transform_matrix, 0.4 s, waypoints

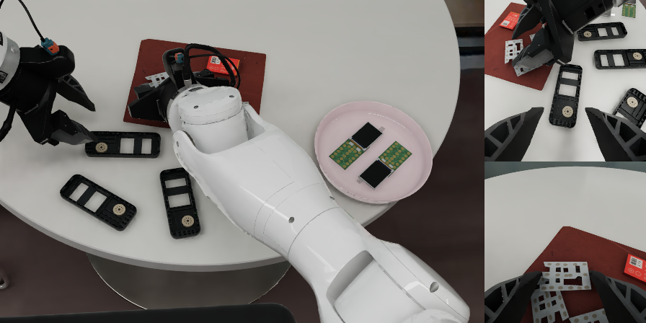R 649 -12 28, 78 25 -57, 31 -95 0, 50. L 553 94 67, 7 -58 -81, -99 -13 0, 45. Camera -1 -16 853, 52 -11 -85, -7 -99 8
right matrix: 0.544 0.305 0.782 0.649 0.175 -0.952 0.250 -0.012 0.821 0.001 -0.571 0.028; gripper: 0.050
left matrix: 0.108 -0.992 0.071 0.553 -0.805 -0.129 -0.578 0.094 0.583 0.005 -0.813 0.067; gripper: 0.045

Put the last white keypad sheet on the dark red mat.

right matrix: 0.551 0.256 0.794 0.680 0.146 -0.967 0.210 -0.019 0.821 0.001 -0.570 0.012; gripper: 0.043
left matrix: 0.104 -0.992 0.072 0.554 -0.814 -0.127 -0.567 0.097 0.572 0.000 -0.820 0.067; gripper: 0.044
